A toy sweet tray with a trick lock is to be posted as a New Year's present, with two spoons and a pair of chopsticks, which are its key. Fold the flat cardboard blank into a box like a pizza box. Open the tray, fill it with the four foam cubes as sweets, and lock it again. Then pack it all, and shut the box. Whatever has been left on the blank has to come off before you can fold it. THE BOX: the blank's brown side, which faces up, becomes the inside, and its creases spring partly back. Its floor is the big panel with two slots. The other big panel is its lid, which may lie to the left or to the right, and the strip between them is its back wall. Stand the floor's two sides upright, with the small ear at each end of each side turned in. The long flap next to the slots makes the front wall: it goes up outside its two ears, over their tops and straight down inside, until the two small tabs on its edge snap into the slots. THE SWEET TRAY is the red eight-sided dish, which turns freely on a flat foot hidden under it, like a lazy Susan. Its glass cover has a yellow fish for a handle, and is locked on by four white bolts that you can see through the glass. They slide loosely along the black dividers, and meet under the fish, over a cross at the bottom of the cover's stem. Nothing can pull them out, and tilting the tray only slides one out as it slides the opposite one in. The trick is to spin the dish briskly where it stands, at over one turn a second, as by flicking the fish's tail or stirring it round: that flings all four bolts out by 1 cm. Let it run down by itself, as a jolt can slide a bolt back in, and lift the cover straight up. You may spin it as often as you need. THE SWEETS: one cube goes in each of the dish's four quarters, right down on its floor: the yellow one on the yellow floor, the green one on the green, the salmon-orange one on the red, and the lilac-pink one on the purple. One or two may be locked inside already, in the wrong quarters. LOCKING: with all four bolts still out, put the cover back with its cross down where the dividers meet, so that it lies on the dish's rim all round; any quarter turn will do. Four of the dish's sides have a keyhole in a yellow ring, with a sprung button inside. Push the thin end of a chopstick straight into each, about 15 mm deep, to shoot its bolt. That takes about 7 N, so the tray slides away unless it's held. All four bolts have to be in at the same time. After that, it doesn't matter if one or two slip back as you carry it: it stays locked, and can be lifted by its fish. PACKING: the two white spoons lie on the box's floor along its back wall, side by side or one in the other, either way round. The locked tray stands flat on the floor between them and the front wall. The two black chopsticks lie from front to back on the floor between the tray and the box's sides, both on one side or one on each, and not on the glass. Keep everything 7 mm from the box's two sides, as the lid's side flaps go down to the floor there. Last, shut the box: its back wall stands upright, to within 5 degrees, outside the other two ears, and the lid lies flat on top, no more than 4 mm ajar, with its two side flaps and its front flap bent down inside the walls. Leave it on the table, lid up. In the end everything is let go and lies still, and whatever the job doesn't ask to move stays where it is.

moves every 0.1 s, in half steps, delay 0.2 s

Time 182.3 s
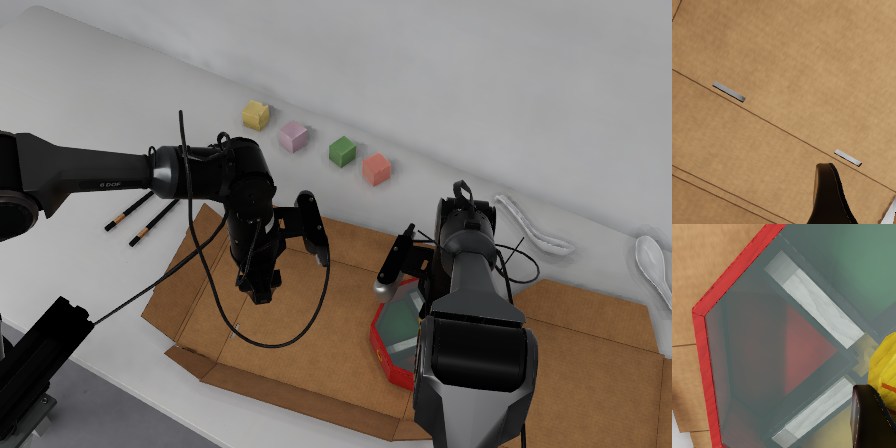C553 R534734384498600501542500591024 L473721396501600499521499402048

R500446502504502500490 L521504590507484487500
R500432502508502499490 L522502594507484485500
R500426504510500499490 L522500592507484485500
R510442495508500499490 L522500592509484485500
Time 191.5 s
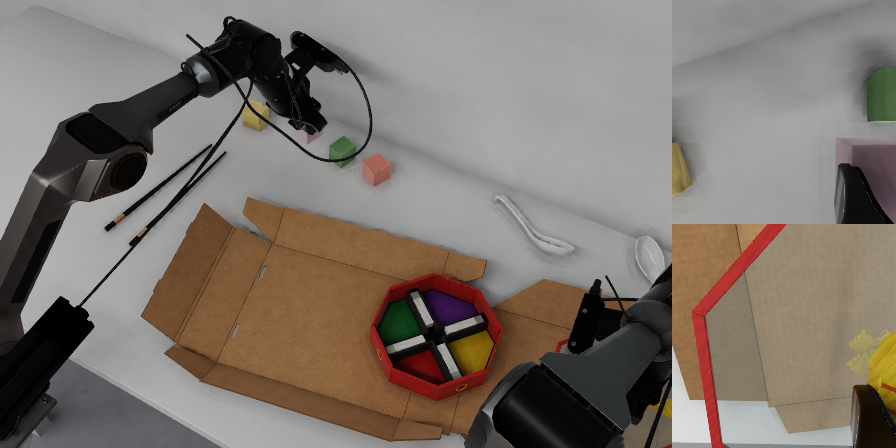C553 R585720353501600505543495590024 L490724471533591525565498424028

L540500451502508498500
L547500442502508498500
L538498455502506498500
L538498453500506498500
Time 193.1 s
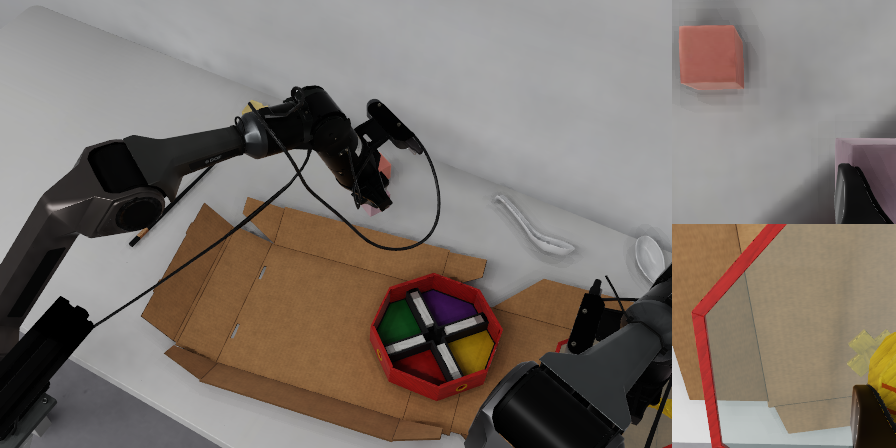C553 R585720353501600505543495590024 L515724434536591519551498414028

L539502447500508498500
L541506437500508500500
L530514450500506502500
L530516448500506502500
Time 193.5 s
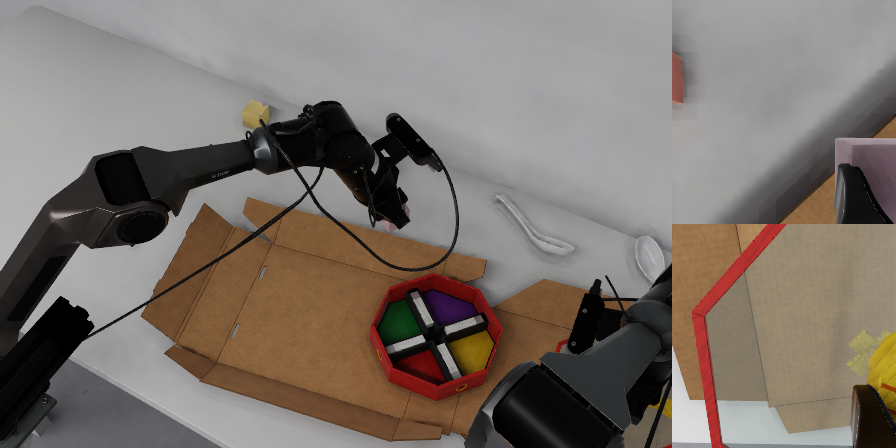C553 R585720353501600505543495590024 L521722427540590519548497412028

L533516443500508502500
L539516435500508502500
L528516450500506504500
L528516448500506504500
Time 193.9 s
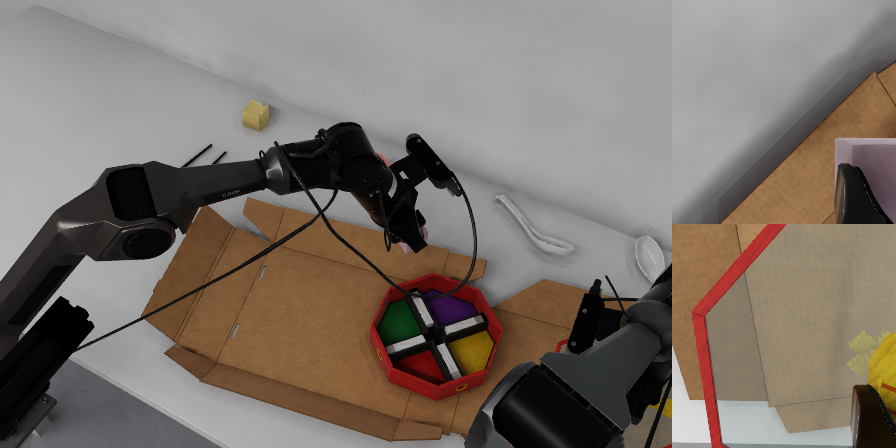C553 R585720353501600505543495590024 L528722415541589517543497410028

L533516443500508502500
L537516435500508502500
L528516450498506502500
L521532460498506506500
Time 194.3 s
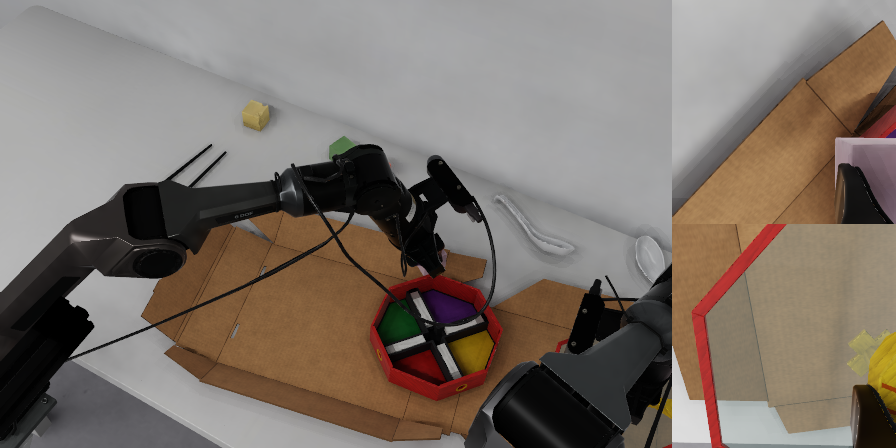C553 R585720353501600505543495590024 L534722406542589515539498408028

L517546467500504506500
L514552471500504506500
L514548473500502506500
L511542485
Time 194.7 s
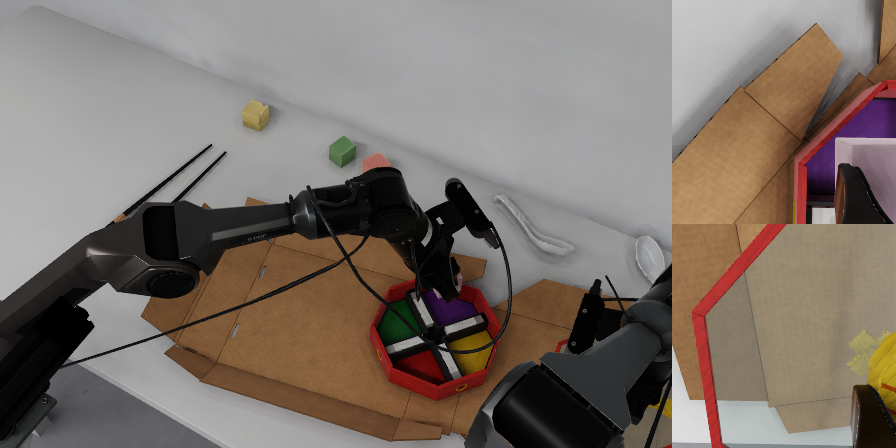C553 R585720353501600505543495590024 L537725400542590514536498407028

L504538494
L502536502
L502534504
L502532502
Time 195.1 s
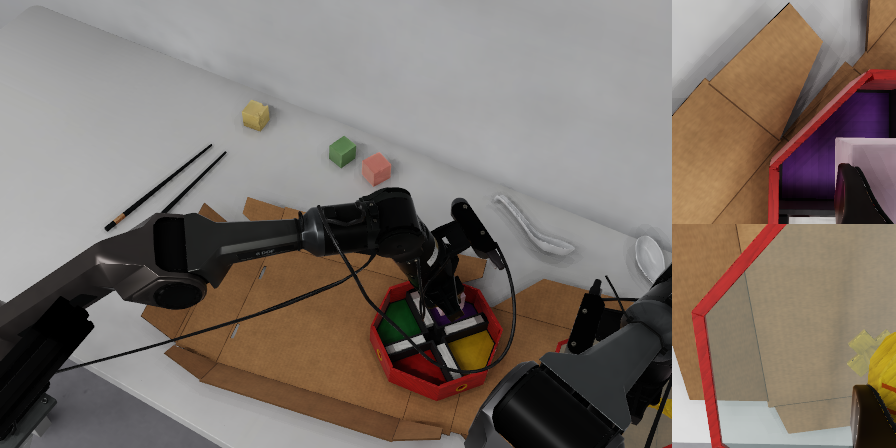C553 R585720353501600505543495590024 L538730397540591513535498406028

L502534502
L502532502
L502528504
L502524504
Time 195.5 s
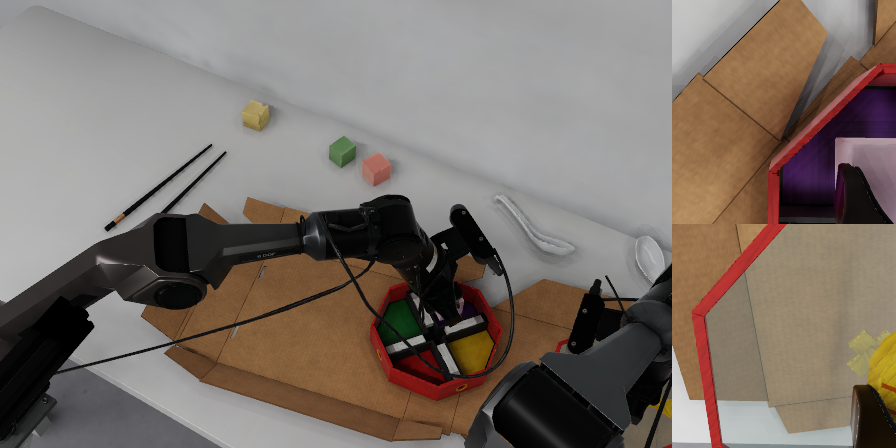C553 R585720353501600505543495590024 L538733397540591513535498406028

L502518502
L502516502
L502516502
L502516502
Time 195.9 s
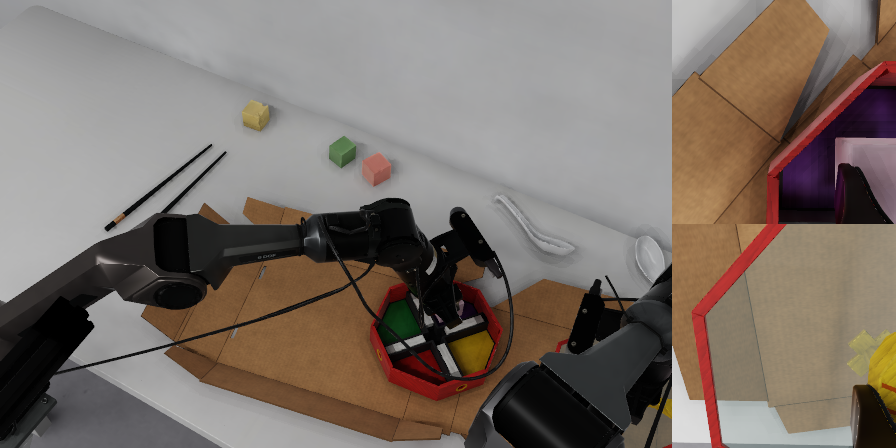C553 R585720353501600505543495590024 L538734397540590513535498406028

L502514502
L502506502
hold
L502498502
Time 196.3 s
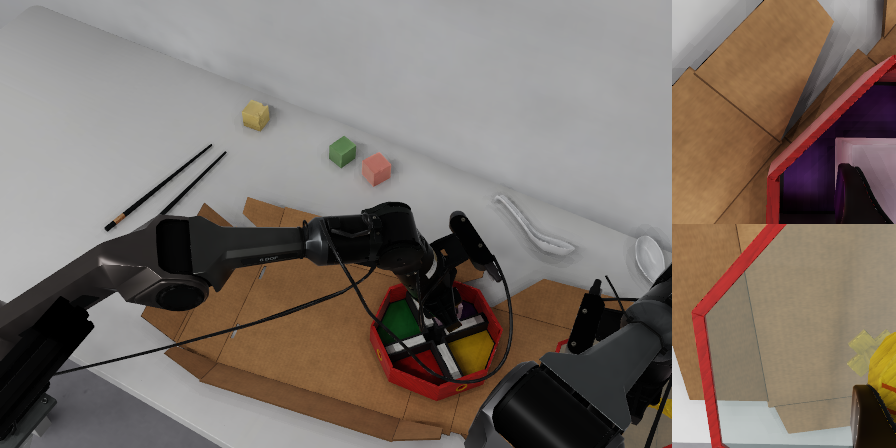C553 R585720353501600505543495590024 L538737397539591513535498406028

hold
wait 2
L500500500498500502517
L502500500498500502517
L498502498498502502509
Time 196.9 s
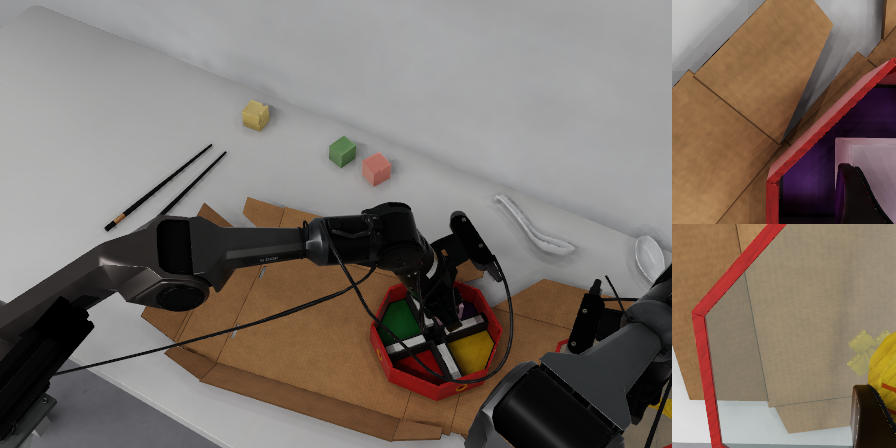C553 R585720353501600505543495590024 L539736397540590513535498406035

L494504496
L487476509500498502500
L482438521
L468440546500490498500
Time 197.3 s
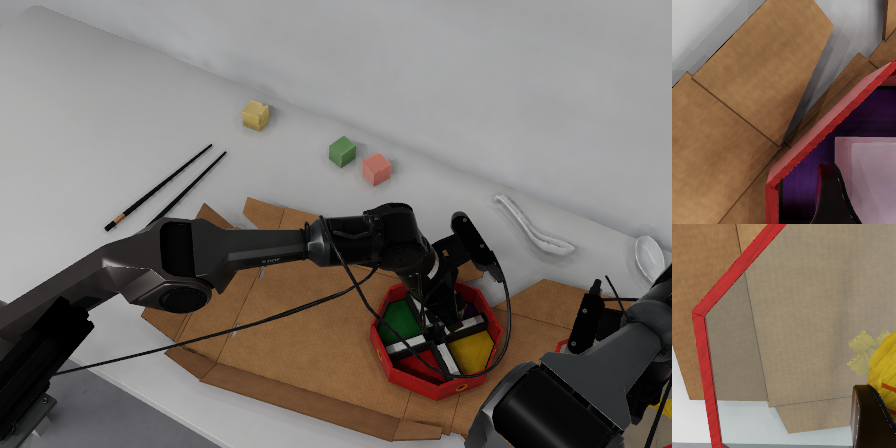C553 R585720353501600505543495590024 L538737397539591513535498406044

L459452565500486496500
L454474576500484496500
L469488558500488496500
L469490558502488494500
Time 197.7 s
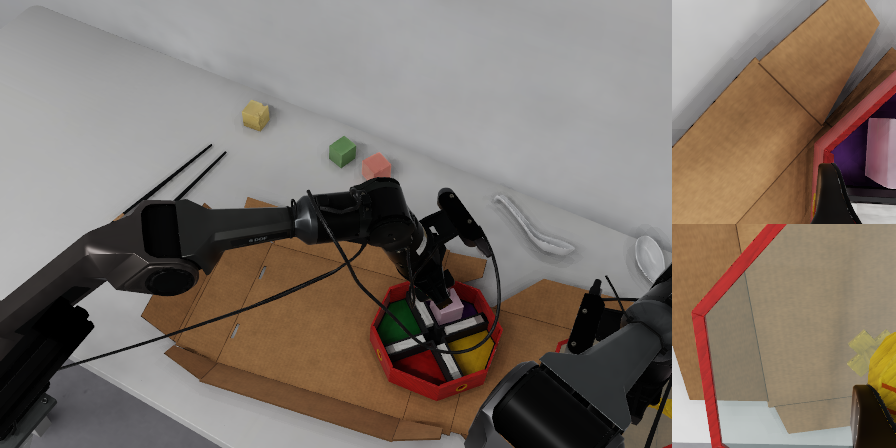C553 R585720353501600505543495590024 L532730405537591515541499409044

L465486563502486494500
L460484569502484494500
L469482560502488494500
L467484561502488494500
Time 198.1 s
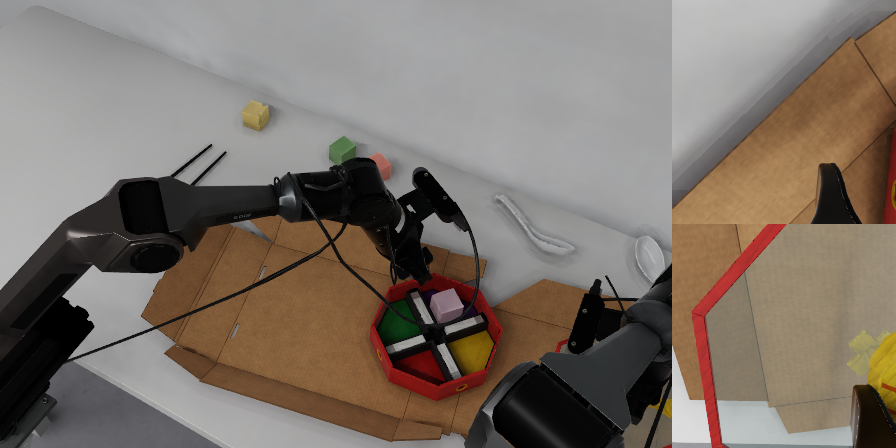C553 R585720353501600505543495590024 L525731414537591518547499412044

L464484565502486494500
L458484573502486496500
L467484559502488496500
L465484559502488496500
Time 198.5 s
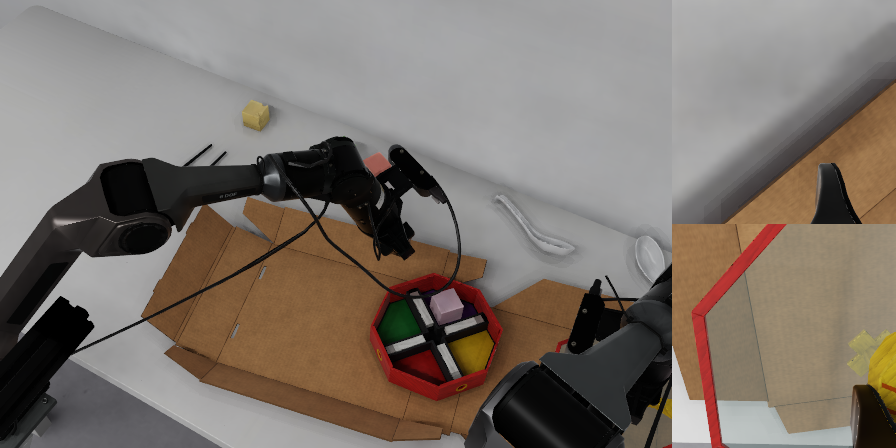C553 R585720353501600505543495590024 L519731425536591521554498416044

L461486563504488494500
L456486569504486494500
L465486557504490494500
L465484557504490496500
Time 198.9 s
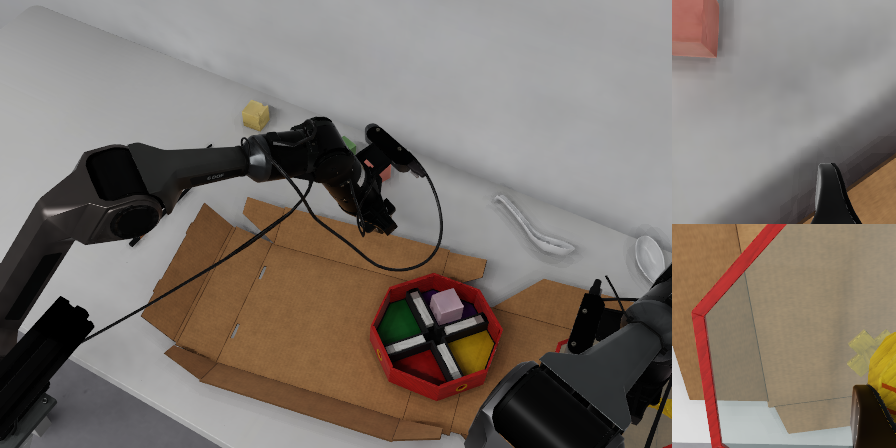C553 R585720353501600505543495590024 L513730433535591524559498420044

L461484561504488496500
L452484570502486496500
L461486557502490496500
L461486557502490496500
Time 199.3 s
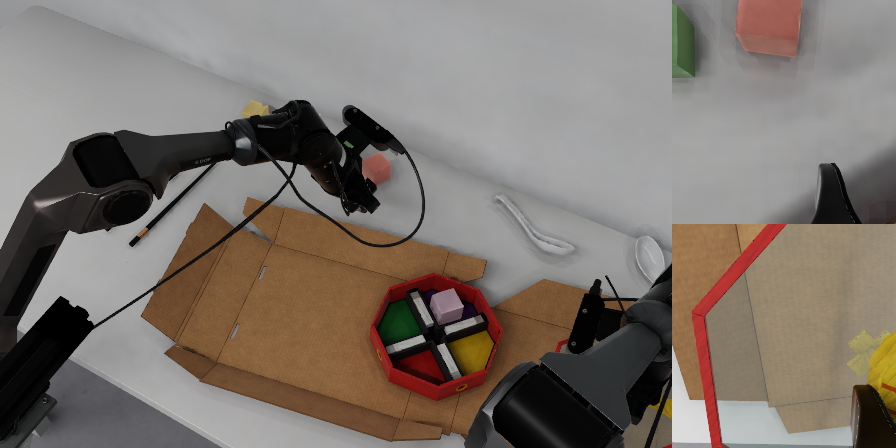C553 R585720353501600505543495590024 L505730444533590527566499425044

L459486559502488496500
L453486564502486496500
L461486553502488496500
L460486553504488494500
